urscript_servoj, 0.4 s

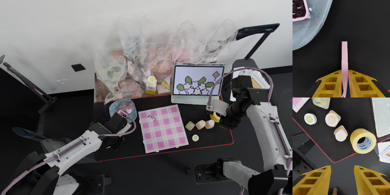R joints -9 76 63 -77 1 -68, 206 -342 147, 1 -1 -100, 87 -50 1, 35. L joints -42 88 42 -37 0 3, 191 140 17, 9 -8 -99, -71 -71 -1, 8. Camera 29 0 882, 39 -2 -92, -9 -100 -1
servoj([-0.1509, 1.3205, 1.1040, -1.3515, 0.0123, -1.1914]) # right
rq_move(159) # right
servoj([-0.7362, 1.5413, 0.7374, -0.6478, 0.0050, 0.0532]) # left
rq_move(232) # left

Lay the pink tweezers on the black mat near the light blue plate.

rq_move(158) # right
servoj([-0.7362, 1.5418, 0.7366, -0.6471, 0.0064, 0.0540]) # left
rq_move(168) # left
